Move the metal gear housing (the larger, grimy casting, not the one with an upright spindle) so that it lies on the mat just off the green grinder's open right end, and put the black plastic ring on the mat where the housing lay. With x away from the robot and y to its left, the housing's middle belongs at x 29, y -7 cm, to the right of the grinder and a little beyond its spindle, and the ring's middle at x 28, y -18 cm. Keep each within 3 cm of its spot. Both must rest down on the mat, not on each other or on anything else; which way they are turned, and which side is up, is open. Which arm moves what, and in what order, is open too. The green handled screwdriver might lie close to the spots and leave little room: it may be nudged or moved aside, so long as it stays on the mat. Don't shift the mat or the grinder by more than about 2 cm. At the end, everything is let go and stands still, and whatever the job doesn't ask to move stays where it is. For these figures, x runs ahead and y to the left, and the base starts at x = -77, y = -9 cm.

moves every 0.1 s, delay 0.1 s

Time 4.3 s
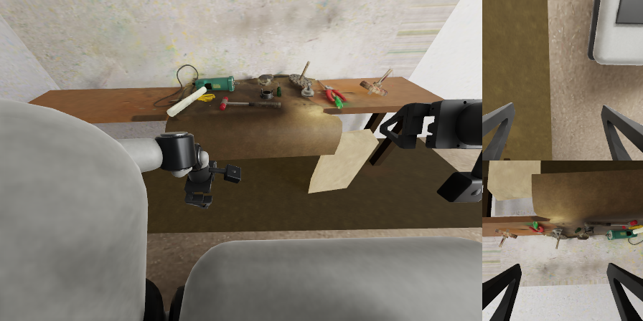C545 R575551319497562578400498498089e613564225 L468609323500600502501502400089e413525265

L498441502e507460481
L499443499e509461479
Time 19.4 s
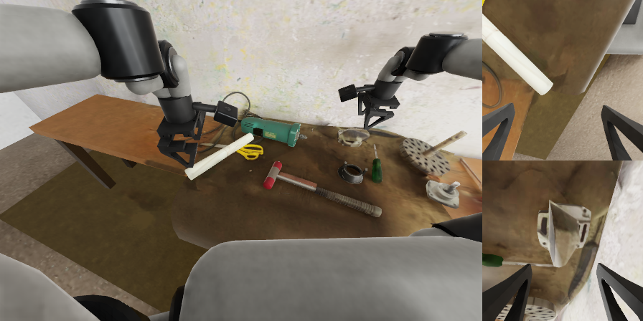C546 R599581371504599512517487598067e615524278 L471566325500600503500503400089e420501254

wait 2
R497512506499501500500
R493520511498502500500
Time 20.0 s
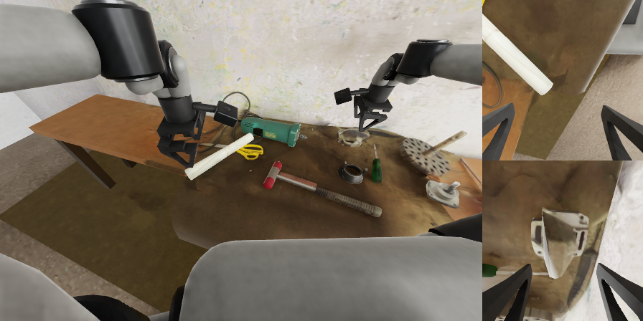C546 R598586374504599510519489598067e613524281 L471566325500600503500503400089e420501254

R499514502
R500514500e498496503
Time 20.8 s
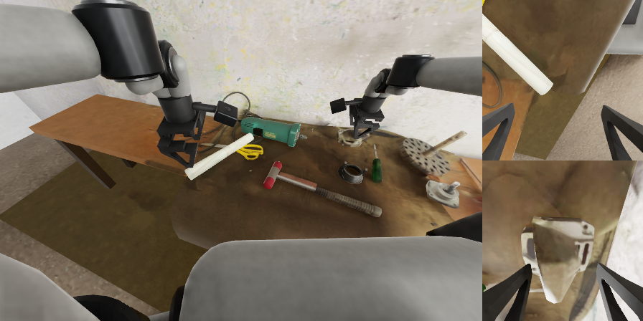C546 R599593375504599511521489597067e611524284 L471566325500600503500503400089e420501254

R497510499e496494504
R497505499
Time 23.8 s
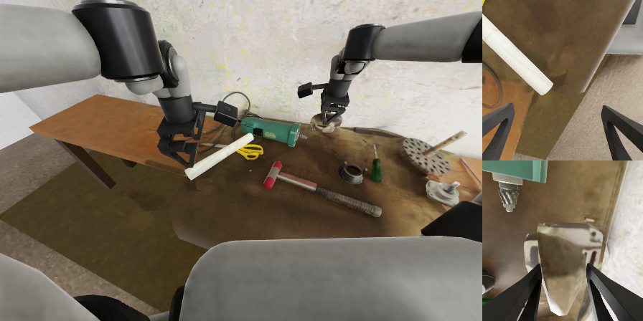C546 R569582377504599509528490595045e597514294 L471566325500600503500503400089e420501254

R498512502
R501513500
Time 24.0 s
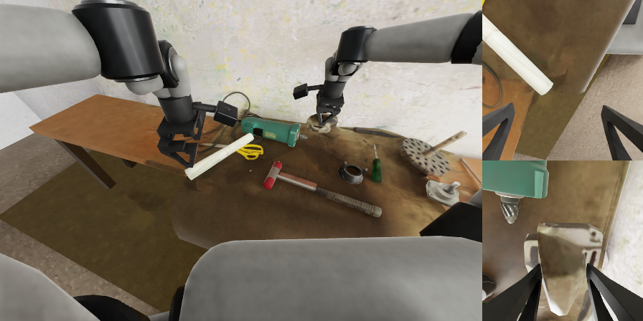C546 R568583378505599510528489595045e596514295 L471566325500600503500503400089e420501254

R501510501
R500507501
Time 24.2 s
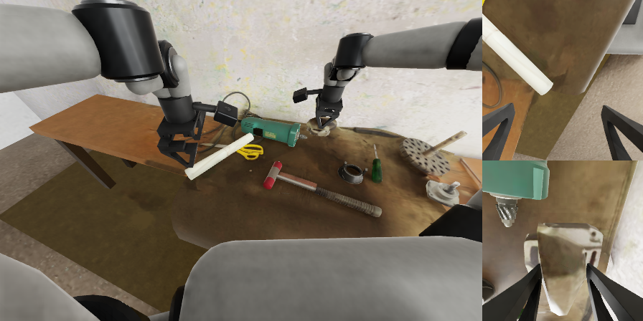C546 R568586378505599509528490595045e596516296 L471566325500600503500503400089e420501254

R500506501
R501506501
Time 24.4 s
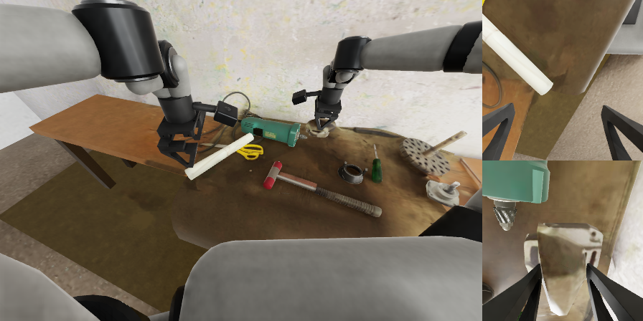C546 R568587378505599509528490595045e596516296 L471566325500600503500503400089e420501254

R500508501
R500505501
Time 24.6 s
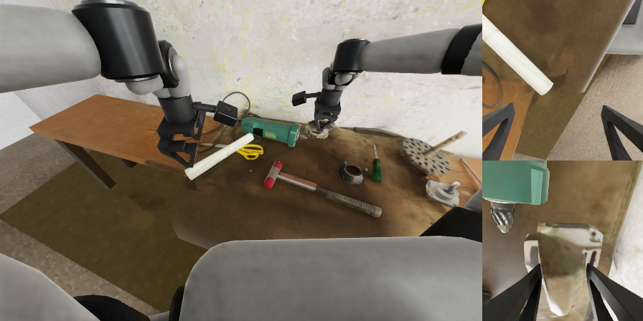C546 R567589378505599509528490595045e596517296 L471566325500600503500503400089e420501254

R501502501
R501499502
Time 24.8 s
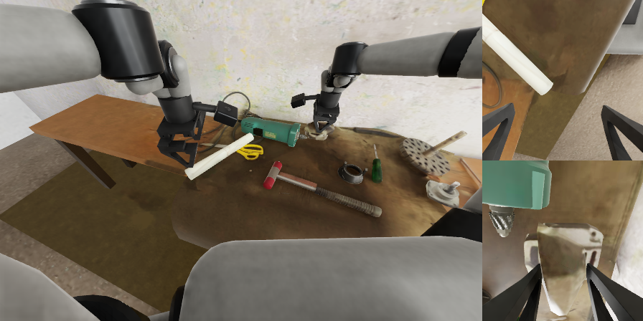C546 R567590377505599509528490595045e596518296 L471566325500600503500503400089e420501254

R501499502
R501499502
R502499501
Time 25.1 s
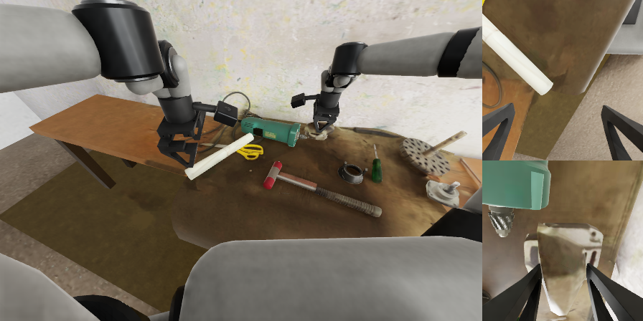C546 R567590378505599509528490595045e596518296 L471566325500600503500503400089e420501254

hold
hold
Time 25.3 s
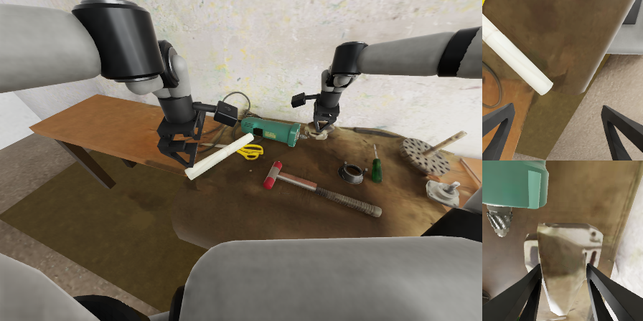C546 R567590378505599509529490595045e596518296 L471566325500600503500503400089e420501254

hold
R501504500
R502508499500501500490
R503510498
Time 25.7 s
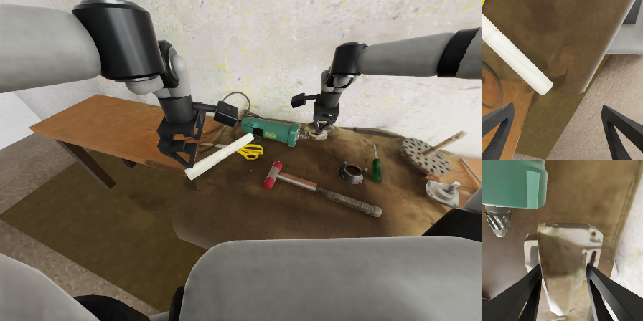C546 R567590378505599510529489595045e596518296 L471566325500600503500503400089e420501254

R502509498
R502508498
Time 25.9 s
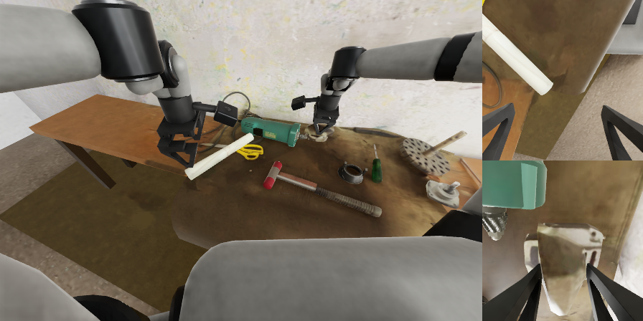C546 R568592378505599510530489595045e596519297 L471566325500600503500503400089e420501254

R501505498
R501505499e498495501
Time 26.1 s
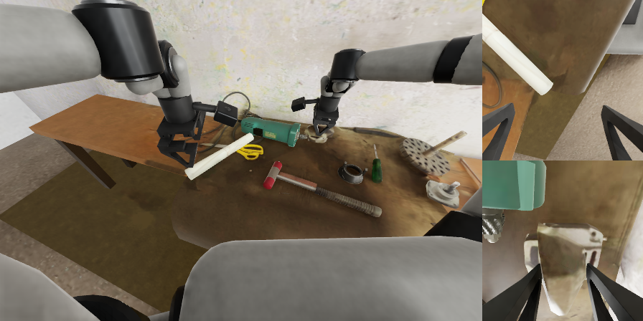C546 R568593378505599510530489595045e596520297 L471566325500600503500503400089e420501254

R501507499e498495501
R501504500
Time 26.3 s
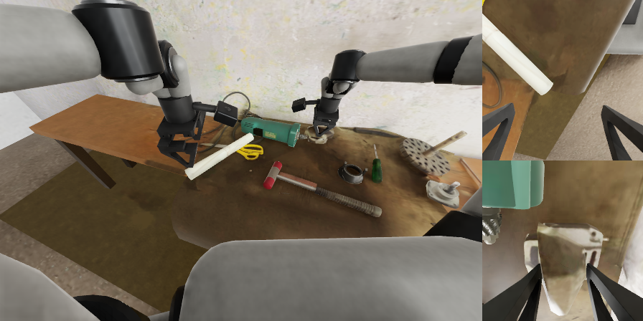C546 R569594378505599510531489594045e596520297 L471566325500600503500503400089e420501254

R497502499500499500521
R498501499500499500521
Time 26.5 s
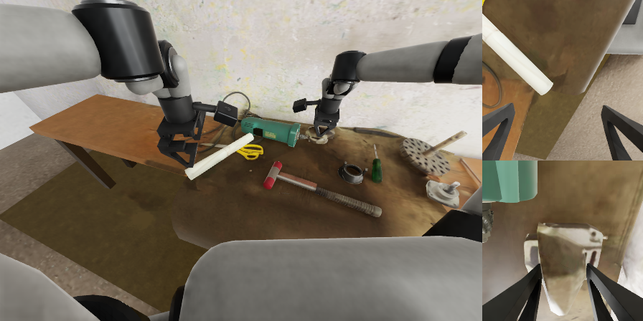C546 R570595378505599510532489594046e596519297 L471566325500600503500503400089e420501254

R499501498499499500519
R499502498
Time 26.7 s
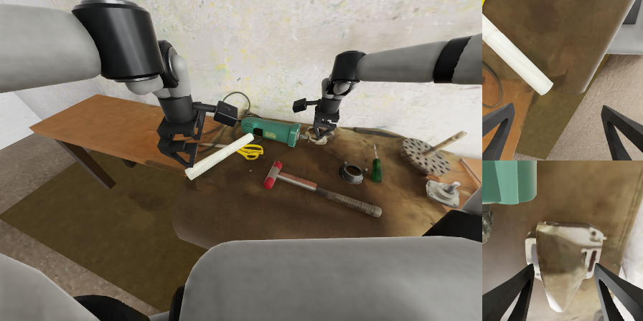C546 R570595378505599511532488594063e596519297 L471566325500600503500503400089e420501254

R499501498
R499501499
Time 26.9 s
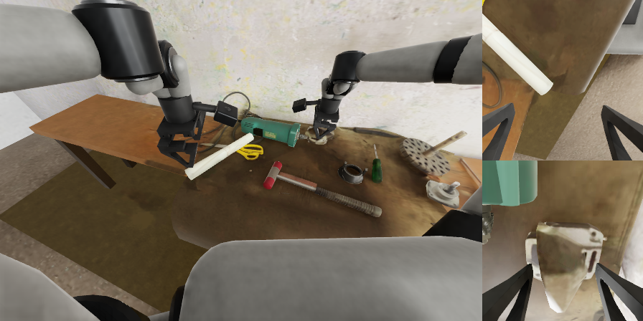C546 R569595378505599511531488594065e596519297 L471566325500600503500503400089e420501254

R499501498
R500501498
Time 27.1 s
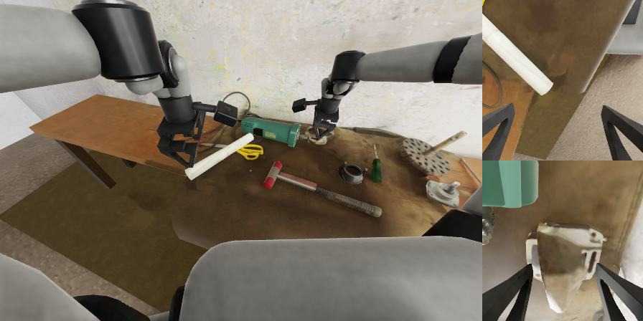C546 R569595378505599511531488594065e596519297 L471566325500600503500503400089e420501254

hold
hold
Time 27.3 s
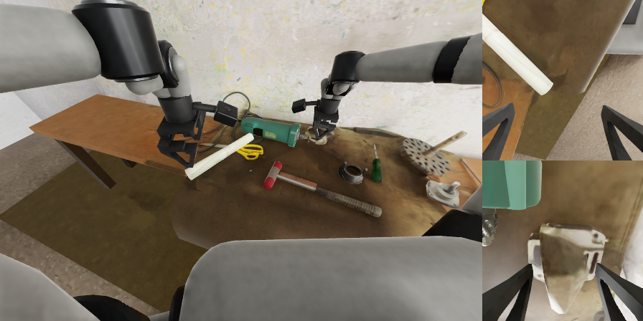C546 R569595378505599510531489595065e596519297 L471566325500600503500503400089e420501254

hold
hold
R500477500500500501523
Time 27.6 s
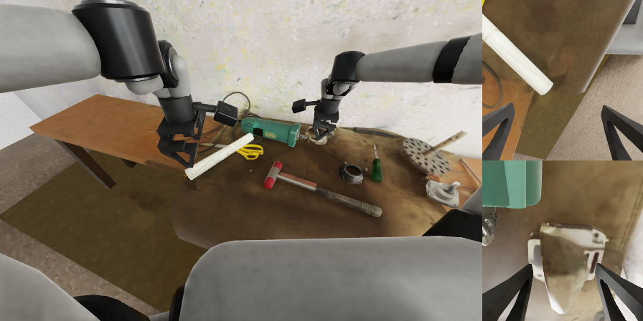C546 R569595378505599510531489595065e596519297 L471566325500600503500503400089e420501254

R500454499500500501523
R503453489501500501513
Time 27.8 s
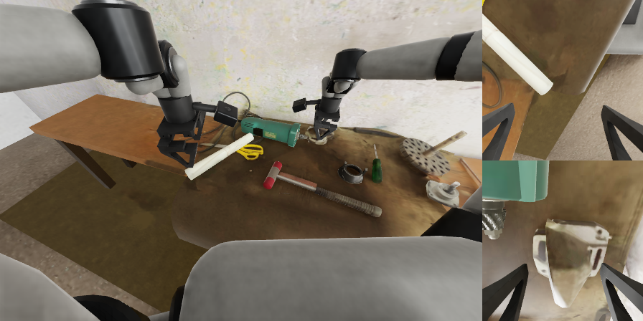C546 R569591377505600508530491595081e596516296 L471566325500600503500503400089e420501254

R506469477500500501500
R509486470
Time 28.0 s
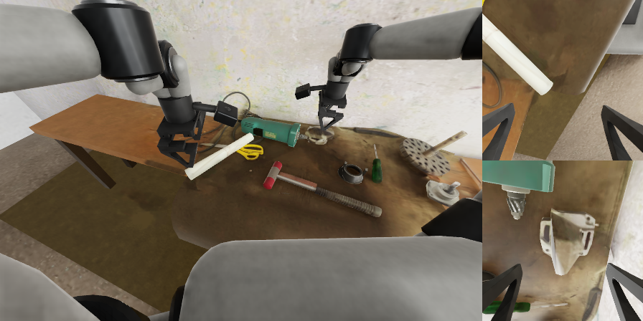C546 R568581374503600509529490595087e597511292 L471566325500600503500503400089e420501254

R511493469498502501500
R510495468
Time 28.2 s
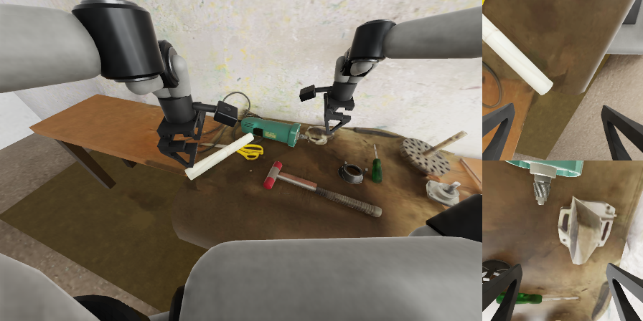C546 R570580367503600506529493595088e601510288 L471566325500600503500503400089e420501254

R510498466499501501500
R508499479
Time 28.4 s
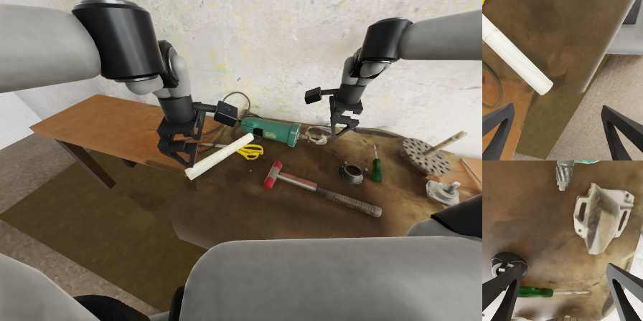C546 R572580360502600505530495595088e605510283 L471566325500600503500503400089e420501254

R508498480
R509499472500501501500
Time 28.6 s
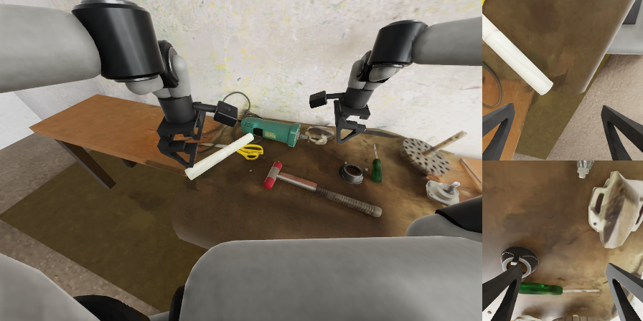C546 R573580355502600504530496595088e609511279 L471566325500600503500503400089e420501253

R508500467
R506498480500501501500
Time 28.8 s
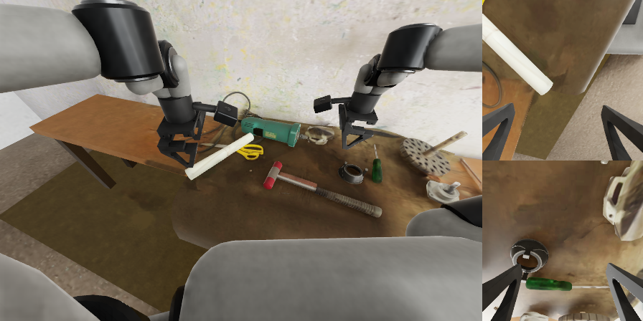C546 R575581349501600503530497595088e612512275 L471566325500600503500503400089e420501254

R505497484
R506498484500501500500e512517486
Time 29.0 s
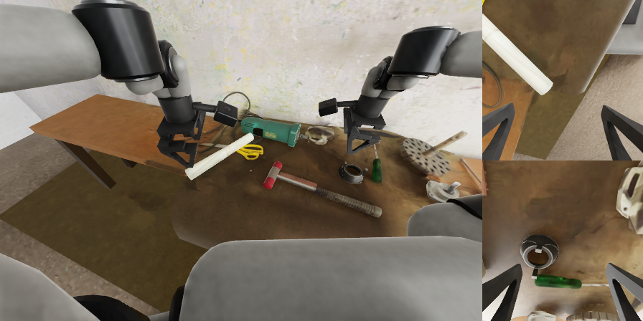C546 R576580344500600502530498595088e615515271 L471566325500600503500503400089e420501253

R504499483e512520486
R504501488
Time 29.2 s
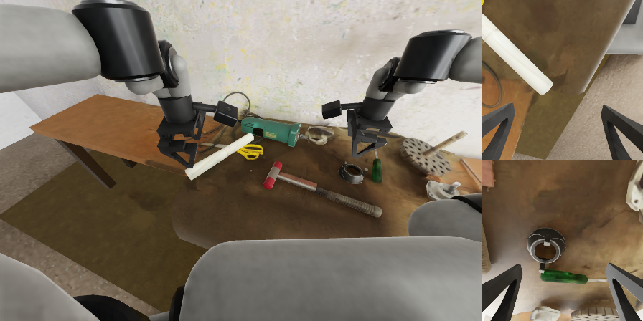C546 R577580341501600502530498595088e617517269 L471566325500600503500503400089e420501253

R503502488499501501500
R503498493
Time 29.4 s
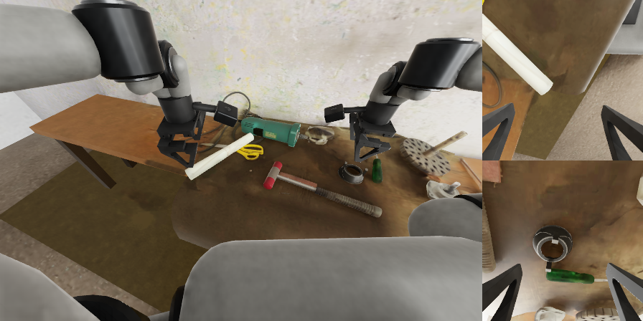C546 R577581338500600501530499595088e619520267 L471566325500600503500503400089e420501253

R503498494
R502499494
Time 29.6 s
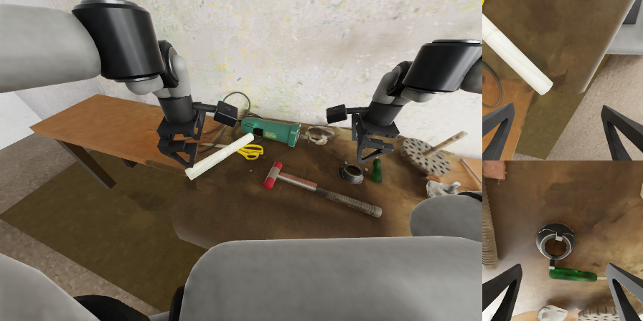C546 R578581336500600501530499595088e620521265 L471566325500600503500503400089e420501253

R502499494500501501500
R503499494
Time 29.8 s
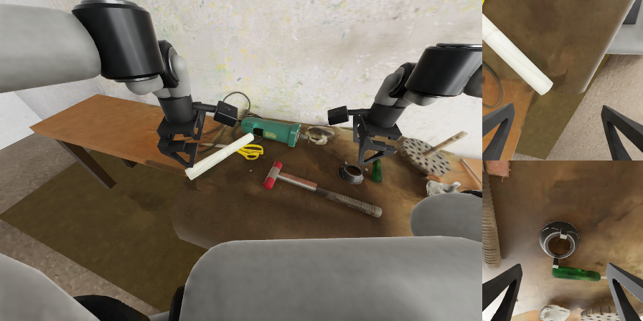C546 R578580335500600501530499595088e621524264 L471566325500600503500503400089e420501253

R502504494
R501507496
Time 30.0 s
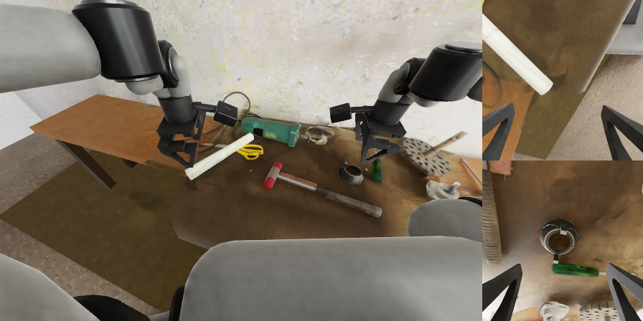C546 R578579334500600502530499595088e622527263 L471566325500600503500503400089e420501253

R501503499
hold
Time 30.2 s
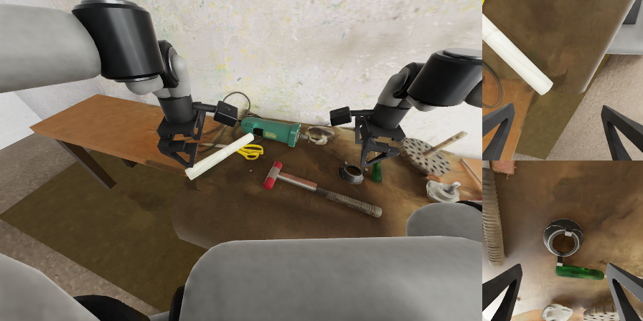C546 R578580333499600500530500595088e622529263 L471566325500600503500503400089e420501253

hold
hold
hold
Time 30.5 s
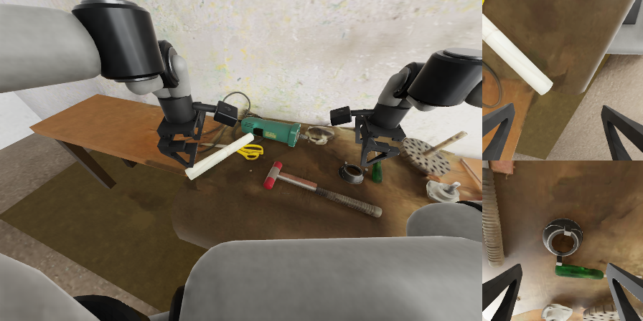C546 R578580334499600501531500595088e622529263 L471566325500600503500503400089e420501253

hold
hold
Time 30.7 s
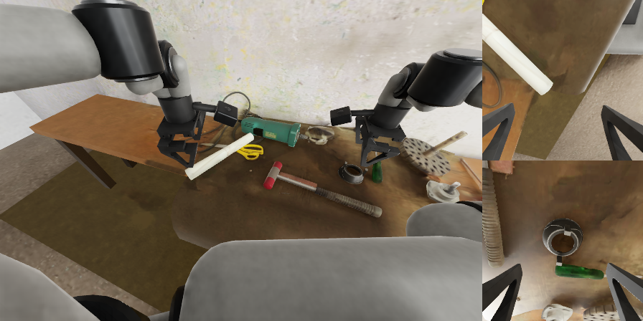C546 R578580334499600501531500595088e622529263 L471566325500600503500503400089e420501253

R503515499
R505527498
R505530496
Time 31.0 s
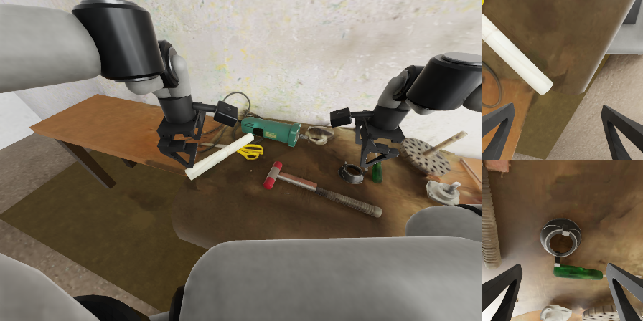C546 R579583334500600501531499595088e622532262 L471566325500600503500503400089e420501253

R502525498
R500519502
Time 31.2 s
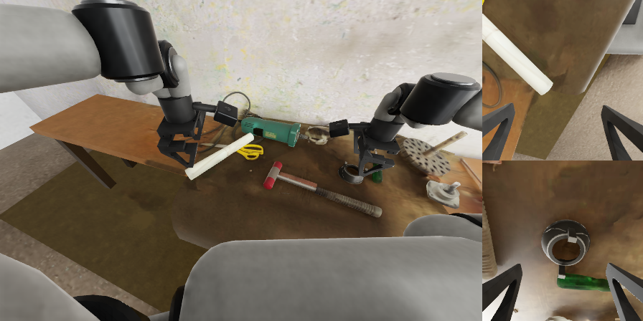C546 R580589332499600500532500595088e623535261 L471566325500600503500503400089e420501253

R499517501
R500515500
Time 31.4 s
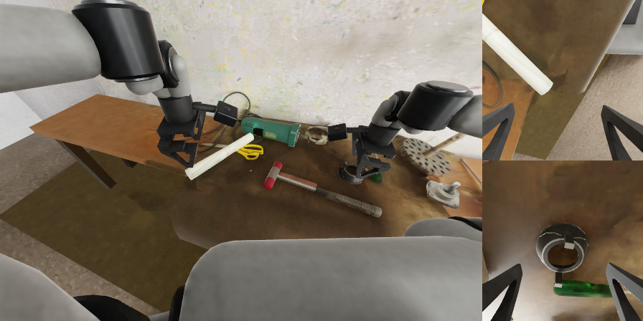C546 R581593333499600501532499595088e623536261 L471566325500600503500503400089e420501253

R500512500
R499508500
